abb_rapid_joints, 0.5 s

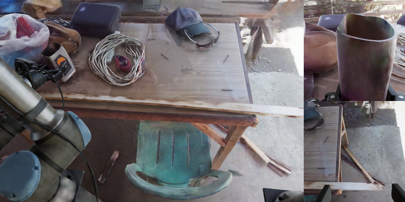R joints -72 -54 -111 -78 83 15, 376 -438 430, 49 1 -87, 2 -100 0, 88. L joints -28 -121 -149 24 26 64, 498 524 86, 88 -28 -38, -30 -95 1, 57. Camera -111 -5 764, 56 11 -82, 11 -99 -6
T_ROB_R: MoveAbsJ [-71.8,-54.2,-111.2,-77.6,83.1,15.0], vmax, fine, tool0;
T_ROB_R: g_MoveTo 87.6;
T_ROB_L: MoveAbsJ [-28.1,-120.8,-149.2,24.0,25.9,63.6], vmax, fine, tool0;
T_ROB_L: g_MoveTo 57.3;

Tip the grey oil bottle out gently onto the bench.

T_ROB_L: MoveAbsJ [-34.2,-91.6,-145.2,-15.5,33.3,69.0], vmax, fine, tool0;
T_ROB_L: g_MoveTo 16.4;
